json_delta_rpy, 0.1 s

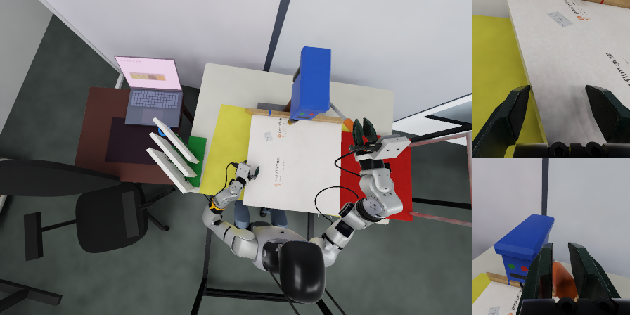R 430 -128 453, 98 20 -5, 21 -97 8, 17. L 310 131 119, 77 -41 -49, -32 -91 26, 61. Camera 234 196 884, 13 2 -99, 12 -99 0

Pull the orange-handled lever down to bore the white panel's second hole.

{"right": {"grip": 0.20}, "left": {"position": {"x": 0.2, "y": -9.7, "z": -0.5}, "rotation": {"roll": 0.1, "pitch": 0.0, "yaw": -1.1}, "grip": 0.75}}
